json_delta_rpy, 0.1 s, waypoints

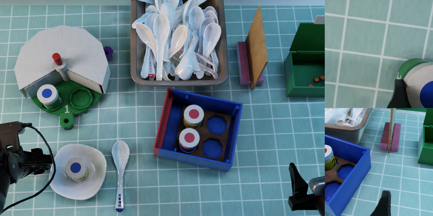R 226 -254 191, 87 16 -47, 19 -98 0, 70. L 272 345 56, 29 5 -96, 17 -99 0, 47. Camera 53 40 1034, 33 0 -94, -1 -100 0

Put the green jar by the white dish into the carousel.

{"right": {"position": {"x": -0.4, "y": 0.1, "z": -0.1}, "rotation": {"roll": -0.1, "pitch": 0.3, "yaw": 0.3}, "grip": 0.71}, "left": {"rotation": {"roll": 0.1, "pitch": -0.1, "yaw": -0.1}, "grip": 0.02}}
